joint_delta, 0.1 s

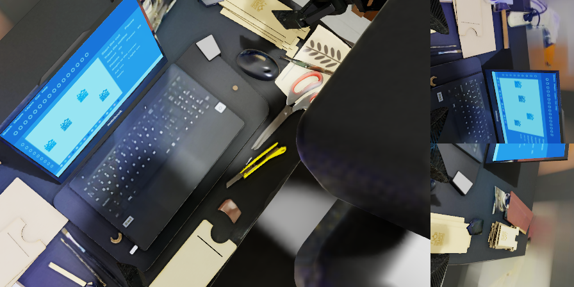R joints 35 -15 -18 -131 -6 41 28, 354 -322 182, 74 21 -64, 28 -96 1, 95. L joints 55 7 28 -136 11 22 -31, 262 326 203, 78 -23 -58, -26 -96 3, 95. Camera 138 134 1007, 13 -16 -98, -77 -64 0

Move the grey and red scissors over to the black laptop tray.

R529426565465542538468500
